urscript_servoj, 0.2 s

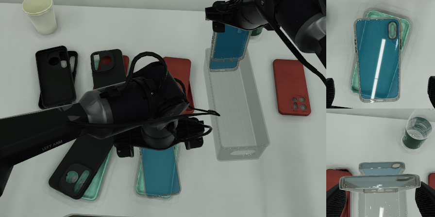R joints 21 118 -106 -10 51 18, 513 -137 201, 55 7 -83, 12 -99 -1, 74. L joints -52 115 -90 8 65 -67, 279 -1 103, 11 0 -99, 21 -98 2, 99. Camera 20 -28 691, 50 4 -86, 8 -100 0
servoj([0.3683, 2.0621, -1.8582, -0.1673, 0.8966, 0.3129]) # right
rq_move(65) # right
servoj([-0.9070, 2.0132, -1.5628, 0.1405, 1.1285, -1.1766]) # left
rq_move(3) # left

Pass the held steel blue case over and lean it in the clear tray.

servoj([0.3609, 2.1006, -1.7808, -0.1763, 0.7982, 0.3359]) # right
rq_move(92) # right
servoj([-0.9117, 2.0525, -1.5066, 0.1442, 1.0558, -1.1931]) # left
rq_move(0) # left
